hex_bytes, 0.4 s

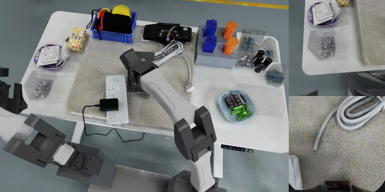R -10 808 396, 4 91 41, 100 -1 -7, 61. L -456 700 290, 14 83 55, 97 -1 -23, 73. Camera 873, 0 91 42, 100 0 0

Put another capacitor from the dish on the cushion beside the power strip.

88985B64B7E17ED8492B2800800800800800800022
